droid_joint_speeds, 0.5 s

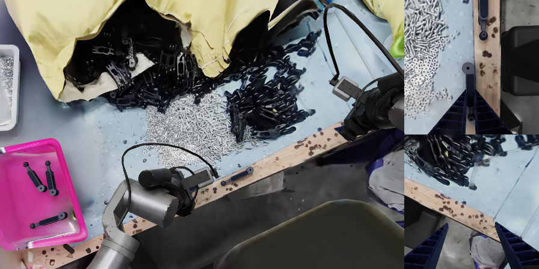R joints 10 -72 13 -109 -63 53 -98, 249 -405 132, 23 12 -96, 46 -89 0, 79. L joints -24 25 -50 -85 41 60 135, 255 34 20, 0 -37 -93, -100 1 0, 13. Camera 185 28 1095, 18 -8 -98, -42 -91 0

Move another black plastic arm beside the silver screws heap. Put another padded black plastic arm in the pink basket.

[0.00, 0.00, 0.00, 0.00, 0.00, 0.00, 0.00, 0.23, 0.07, 0.34, 0.15, -0.59, 0.04, 0.24, -0.47, 1.00]
